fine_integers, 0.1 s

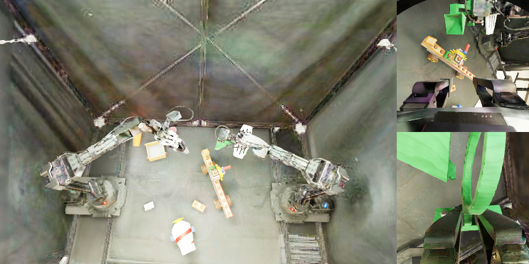R 238 -205 190, 31 -10 -95, 90 -30 33, 9. L 143 71 331, -13 -68 -72, -48 -59 65, 34. Camera -219 11 1244, 44 0 -90, 3 -100 2
23772,-20478,19048,23190,16763,2855,860,14258,7058,33053,22815,-6476,838,3414

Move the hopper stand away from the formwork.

23975,-22052,14454,23929,16046,1668,0,14257,7057,33050,22822,-6474,838,3503
